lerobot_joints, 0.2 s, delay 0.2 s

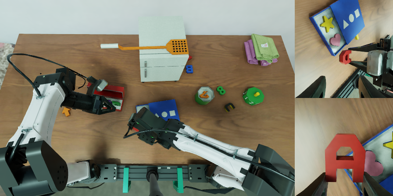R joints 57 89 49 -25 -5 -7, 179 44 82, 16 39 -90, 91 -42 -2, 35. L joints 10 90 66 -78 47 33, 246 172 181, -1 -75 -66, -28 -63 72, 36. Camera 67 33 794, 34 -1 -94, 0 -100 1
{"right_j1.pos": 57.3, "right_j2.pos": 89.0, "right_j3.pos": 49.4, "right_j4.pos": -25.3, "right_j5.pos": -4.7, "right_j6.pos": -7.5, "right_grip.pos": 39, "left_j1.pos": 9.6, "left_j2.pos": 90.3, "left_j3.pos": 65.7, "left_j4.pos": -78.3, "left_j5.pos": 47.3, "left_j6.pos": 32.5, "left_grip.pos": 40}

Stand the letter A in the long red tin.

{"right_j1.pos": 45.7, "right_j2.pos": 88.2, "right_j3.pos": 34.8, "right_j4.pos": 18.5, "right_j5.pos": -24.4, "right_j6.pos": -25.5, "right_grip.pos": 32, "left_j1.pos": 8.3, "left_j2.pos": 91.1, "left_j3.pos": 65.2, "left_j4.pos": -77.4, "left_j5.pos": 49.9, "left_j6.pos": 31.6, "left_grip.pos": 40}
